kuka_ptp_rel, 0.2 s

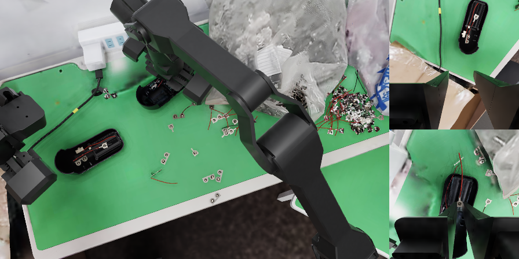R joints 24 139 123 -74 2 79, 435 -47 40, 2 -4 -100, -82 -57 1, 7. L joints 2 105 95 -80 0 65, 339 243 149, 0 1 -100, -89 -46 -1, 39. Camera 141 2 767, 23 -8 -97, -32 -95 0

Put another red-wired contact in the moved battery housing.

R: PTP_REL {A1 0.02, A2 0.04, A3 0.31, A4 -0.23, A5 0.00, A6 0.01}
R: GRIP(21.9)
L: GRIP(39.6)
